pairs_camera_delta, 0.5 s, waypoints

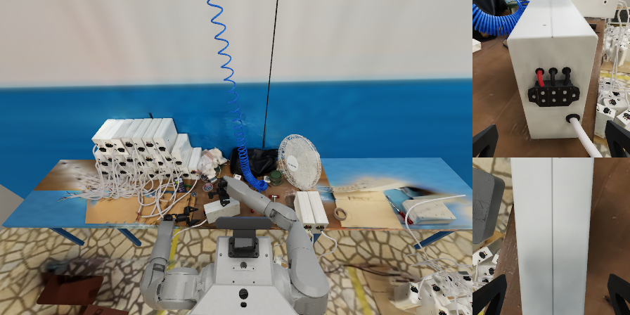R -103 311 1382, -15 72 68, -30 -69 66, 89. L -285 427 1416, 93 -6 36, 30 69 -66, 89. Camera 1424, -3 -69 -72

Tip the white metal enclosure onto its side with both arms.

R: position x=+1 y=+52 z=+52 rotation rx=+2.4 ry=+6.0 rz=-5.5 | L: position x=+78 y=-2 z=+27 rotation rx=-0.2 ry=+0.3 rz=-0.6
